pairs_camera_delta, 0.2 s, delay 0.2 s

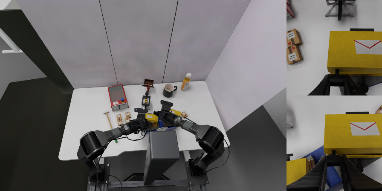R 147 136 1013, 14 12 98, 95 25 -17, 18. L -9 177 994, 5 11 99, 99 11 -7, 18. Camera 1072, 0 -55 -84

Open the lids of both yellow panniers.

R: position x=+8 y=-36 z=-10 rotation rx=-0.2 ry=+0.0 rz=+0.2 grip=-6 | L: position x=+3 y=-41 z=-14 rotation rx=+0.4 ry=+0.1 rz=-0.3 grip=-6
